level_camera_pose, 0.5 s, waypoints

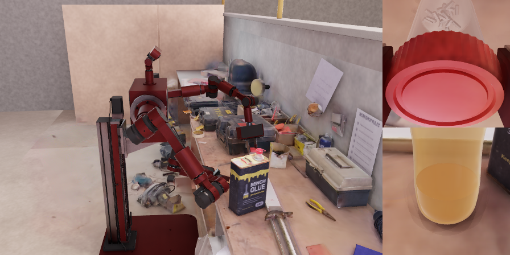R 184 832 1484, 96 29 4, 4 -1 -100, 68. L 366 812 1842, 13 94 -32, 93 0 38, 42. Base. Head 0 40. Camera 901, 0 34 94, 100 0 0
R546708621596529504504499400068 L591703710513594468593500538042 B500500500 E500500

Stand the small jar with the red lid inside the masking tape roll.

L585696709509594466592505539031
